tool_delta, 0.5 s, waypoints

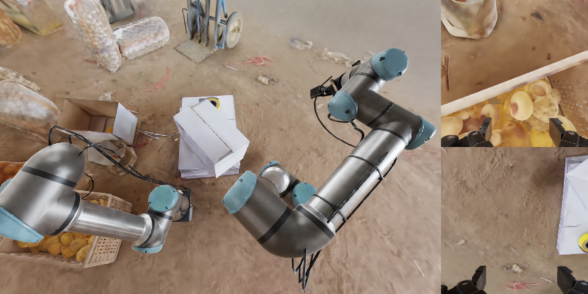R 419 583 533, 0 88 47, -100 -1 1, 87. L -802 988 186, 7 100 3, 89 -5 -46, 74. Camera 1299, -1 89 45, 100 2 0

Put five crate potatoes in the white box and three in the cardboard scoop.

R500500500500500500501 L491509620497501492501
